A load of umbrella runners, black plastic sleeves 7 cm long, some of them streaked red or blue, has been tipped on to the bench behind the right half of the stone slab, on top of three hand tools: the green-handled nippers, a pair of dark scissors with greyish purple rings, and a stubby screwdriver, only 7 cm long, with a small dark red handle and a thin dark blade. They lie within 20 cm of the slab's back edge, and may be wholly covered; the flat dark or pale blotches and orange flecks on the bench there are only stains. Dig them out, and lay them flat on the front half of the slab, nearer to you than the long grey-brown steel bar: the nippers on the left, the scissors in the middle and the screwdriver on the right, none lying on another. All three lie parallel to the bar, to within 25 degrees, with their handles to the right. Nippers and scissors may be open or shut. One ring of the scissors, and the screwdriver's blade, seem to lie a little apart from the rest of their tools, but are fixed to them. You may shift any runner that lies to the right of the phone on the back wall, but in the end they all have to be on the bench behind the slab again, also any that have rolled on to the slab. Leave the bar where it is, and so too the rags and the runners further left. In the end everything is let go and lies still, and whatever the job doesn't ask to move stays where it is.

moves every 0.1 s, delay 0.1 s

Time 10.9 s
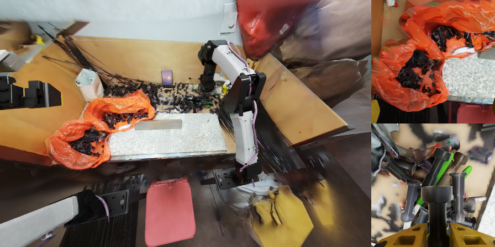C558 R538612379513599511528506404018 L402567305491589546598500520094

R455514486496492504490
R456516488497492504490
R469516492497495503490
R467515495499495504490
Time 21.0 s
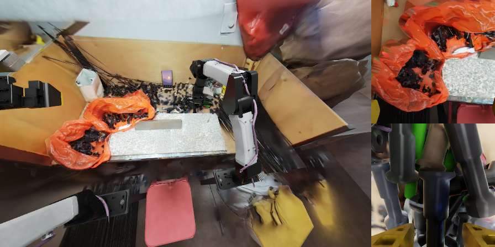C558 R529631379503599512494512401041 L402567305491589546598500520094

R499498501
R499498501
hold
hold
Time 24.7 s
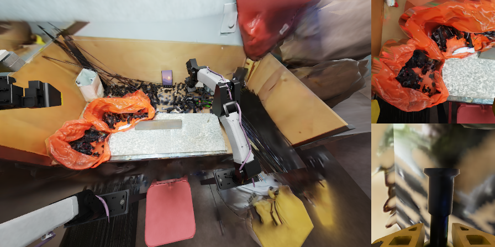C558 R517638413488586550524551418023 L402567305491589546598500520094

R495509507503499501490
R495507507503499502490
R495507506503499501490
R495507505
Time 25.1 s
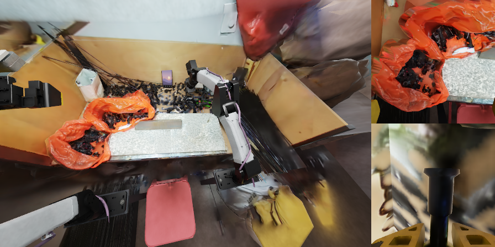C558 R516639414487585551523553418023 L402567305491589546598500520094

R496507504502499501519
R496506505502499501519
R496506504502499501517
R496505504
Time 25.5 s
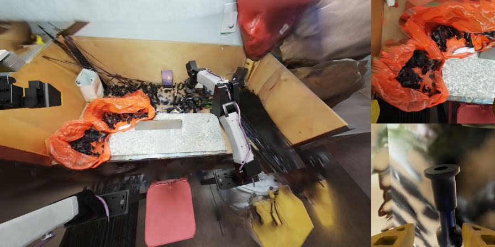C558 R516639414487585552524553419040 L402567305491589546598500520094

R497503502
R498502501
R498501500
hold
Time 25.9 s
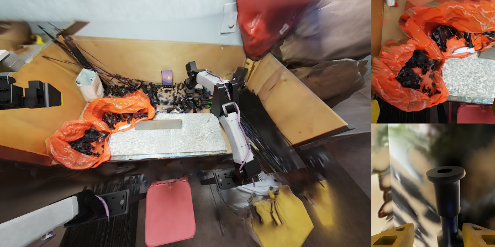C558 R516640415486584553524554420041 L402567305491589546598500520094

hold
hold
hold
hold
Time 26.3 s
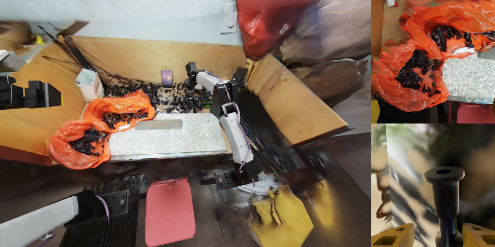C558 R515641415486584552524554419041 L402567305491589546598500520094

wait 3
R502489494
R504479487
R507458481497500498500
R509434479496501497500
R518432463490502493500
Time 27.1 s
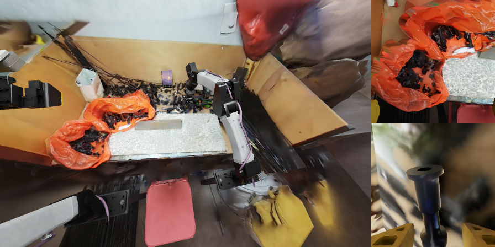C558 R516639410488587548525549417041 L402567305491589546598500520094

R529437443483503488500
R540453424476504483500
R546468414472504480500
R547484414471505479500
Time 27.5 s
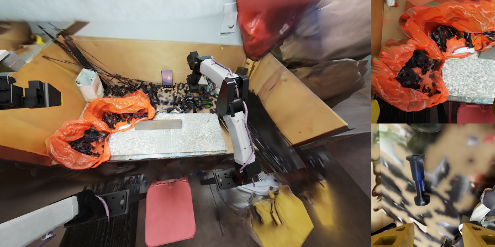C558 R523624395497594533529532410041 L402567305491589546598500520094

R545489418471505479500
R537487436478505483500
R530483450484504486500
R522480466491504491500
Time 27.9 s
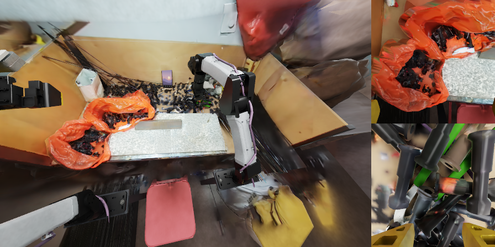C558 R531625377513599508530503405041 L402567305491589546598500520094

R516479478496503494500
R512479486499503495500
R510480489500503496500
R510481490500503496500
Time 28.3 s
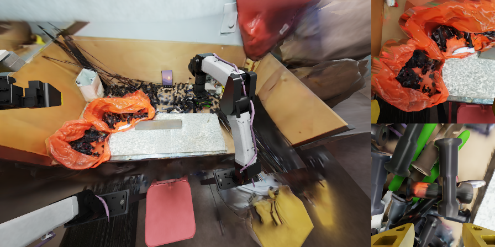C558 R533625374515599504530499405041 L402567305491589546598500520094

R509481491501503497500
R508482492501502498500
R506488495
R503496498
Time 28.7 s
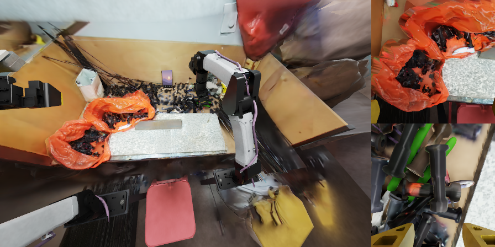C558 R535619372517598505528500404041 L402567305491589546598500520094

R502503499
R501505500
R500505500
R500505500
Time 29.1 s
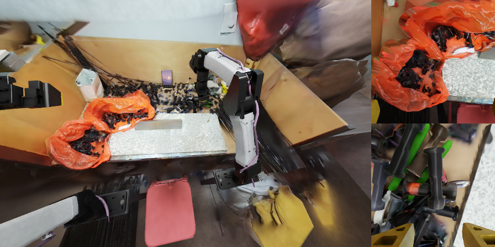C558 R535618371518598505528500404041 L402567305491589546598500520094

R500505500
R500504501
R500504502
R500503502
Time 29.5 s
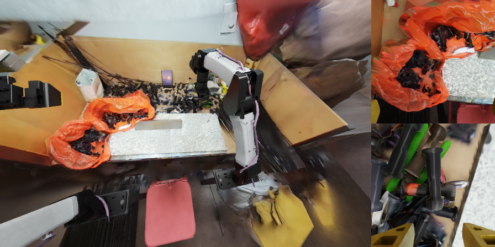C558 R535619371518598504528499404041 L402567305491589546598500520094

R499503502
R499503501
R499513501500497500500
R500521500500496500500
R500521500500495500500
R499514504502496501500
R498507508504496502500
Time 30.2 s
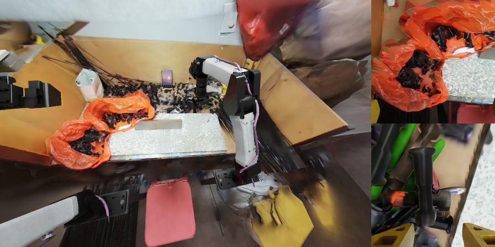C558 R536626369519598501530495405041 L402567305491589546598500520094

R499507507504497502500
R499504505503497501500
R499501505503498501500
R499500506503498501500
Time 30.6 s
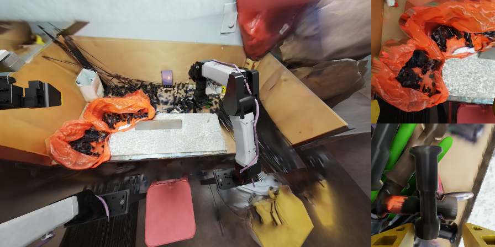C558 R536630370519598502532496405041 L402567305491589546598500520094

R500502504503498501500
R501505503
R501505503
R501499505
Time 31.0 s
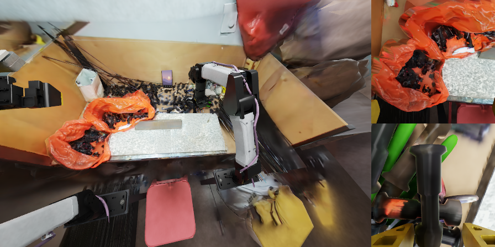C558 R536633370519598502532496405041 L402567305491589546598500520094

R500496505
R501495504
R501495503
R501494503
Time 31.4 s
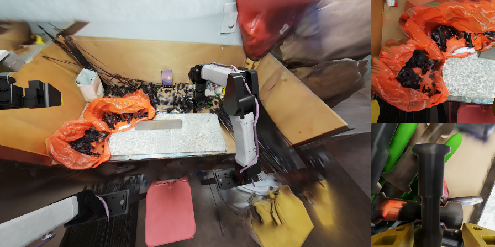C558 R535634370518598503532497405041 L402567305491589546598500520094

R501494503
R501494502
R501494502
R501494502
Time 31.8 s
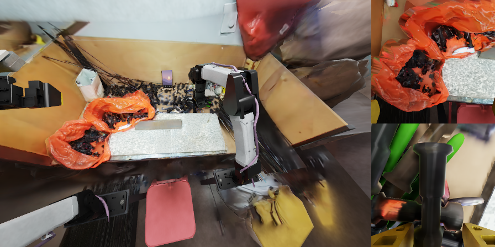C558 R535634370518598504533497406041 L402567305491589546598500520094

R501493502
R501493502
R500495501
R500498500
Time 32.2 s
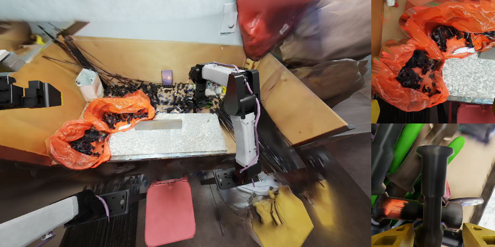C558 R536632371518598505533499406041 L402567305491589546598500520094

hold
hold
hold
R500501500499500500460
R500501500499500500460
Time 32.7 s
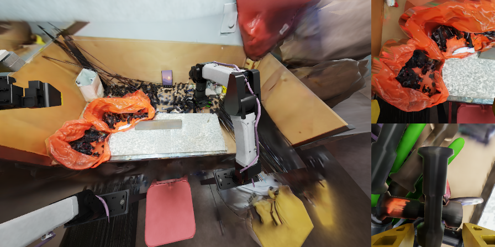C558 R536632371518598505533499406024 L402567305491589546598500520094

R500501500499500500477
R500501500499500500477
R500501500499500500477
R500490500
R500479500
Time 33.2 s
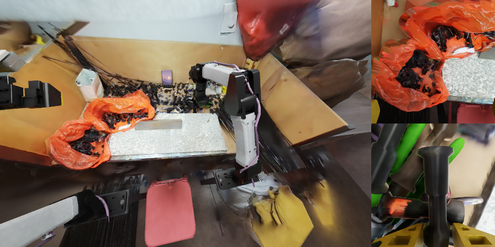C558 R536631371518598506533499406024 L402567305491589546598500520094

R494471504501498501490
R490468506501494502490
R480480511502489504490
R472494516503484506490
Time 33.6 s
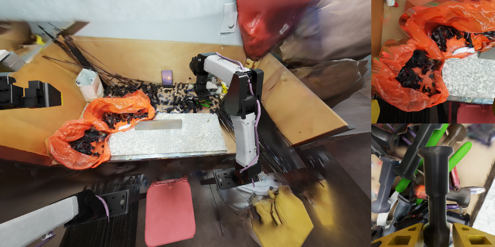C558 R534618376514598514536508407024 L402567305491589546598500520094

R466511519503481506490
R460521521503478507490
R454521525505477507490
R452516530509477508490
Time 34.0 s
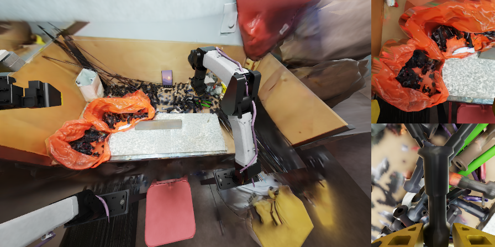C558 R526618383507598520551514415024 L402567305491589546598500520094

R452511533512477509490
R452511532513477509490
R452511534514477508490
R450511535516477508490
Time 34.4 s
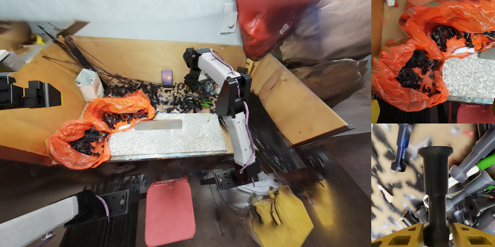C558 R516618392495595532565527429024 L402567305491589546598500520094

R449511536517477507490
R449511535518477507490
R450514535519479507490
R452518532519480506490
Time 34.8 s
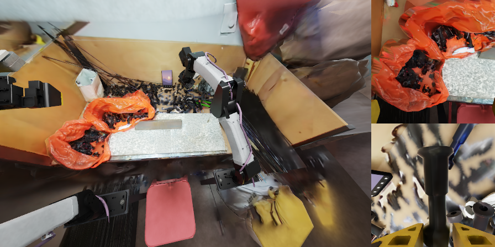C558 R505620402484588544576540448024 L402567305491589546598500520094

R461527525514485505490
R470537517508489503490
R478536510504492502490
R483538506501494502490
